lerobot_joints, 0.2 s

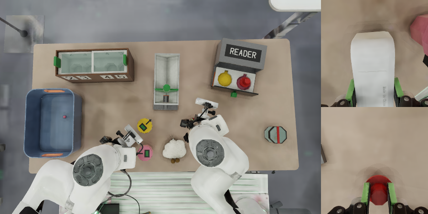R joints 14 1 20 -138 -18 146 65, 450 -139 41, 22 -6 -97, -28 -96 0, 23. L joints -12 -17 -22 -149 -7 133 19, 349 180 61, 0 1 -100, -72 -70 -1, 47. Camera 457 -1 845, 8 1 -100, -2 -100 -1
{"right_j1.pos": 13.7, "right_j2.pos": 0.8, "right_j3.pos": 20.4, "right_j4.pos": -137.8, "right_j5.pos": -17.9, "right_j6.pos": 145.7, "right_j7.pos": 65.3, "right_grip.pos": 27, "left_j1.pos": -11.8, "left_j2.pos": -17.2, "left_j3.pos": -21.7, "left_j4.pos": -148.8, "left_j5.pos": -7.2, "left_j6.pos": 133.0, "left_j7.pos": 19.4, "left_grip.pos": 57}

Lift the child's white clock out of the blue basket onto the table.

{"right_j1.pos": 13.7, "right_j2.pos": 0.8, "right_j3.pos": 20.4, "right_j4.pos": -137.8, "right_j5.pos": -17.9, "right_j6.pos": 145.7, "right_j7.pos": 65.3, "right_grip.pos": 0, "left_j1.pos": -11.8, "left_j2.pos": -16.2, "left_j3.pos": -21.8, "left_j4.pos": -149.1, "left_j5.pos": -7.0, "left_j6.pos": 134.1, "left_j7.pos": 19.2, "left_grip.pos": 10}
